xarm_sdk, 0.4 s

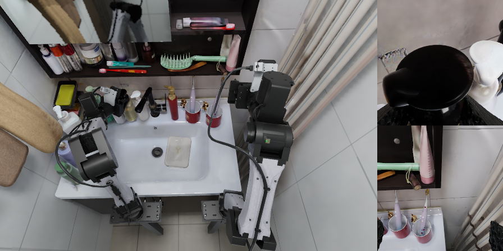R 265 -222 483, 93 -8 -37, -9 -100 0, 94. L 474 265 175, 83 -44 -34, -48 -88 -5, 44. Camera -160 -32 946, 53 -1 -85, -2 -100 -1
right.set_servo_cartesian([265.0, -221.5, 482.9, -179.7, -68.3, -5.4])
right.set_gripper_position(850)
left.set_servo_cartesian([474.2, 265.4, 175.4, -172.4, -69.7, -35.8])
left.set_gripper_position(398)

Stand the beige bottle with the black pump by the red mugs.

right.set_servo_cartesian([265.0, -221.5, 483.1, -179.8, -68.4, -5.4])
left.set_servo_cartesian([466.4, 263.1, 177.5, -170.2, -70.2, -38.4])
left.set_gripper_position(308)
